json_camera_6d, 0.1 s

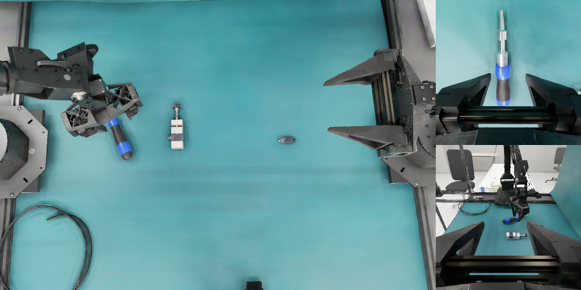R 170 -58 513, -100 4 3, -3 -98 19, 64. L -226 -53 777, 2 22 98, 90 -43 7, 53. Camera 784, 0 -20 -98
{"right": {"position": [0.170, -0.058, 0.513], "rotation": [-0.038, -0.191, -0.981, -0.034, -0.981, 0.193], "gripper": 0.064}, "left": {"position": [-0.226, -0.053, 0.777], "rotation": [-0.434, -0.876, 0.209, 0.900, -0.429, 0.074], "gripper": 0.053}}

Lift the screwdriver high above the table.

{"right": {"position": [0.170, -0.058, 0.513], "rotation": [-0.037, -0.192, -0.981, -0.034, -0.981, 0.193], "gripper": 0.064}, "left": {"position": [-0.232, -0.047, 0.789], "rotation": [-0.434, -0.876, 0.210, 0.901, -0.424, 0.095], "gripper": 0.052}}
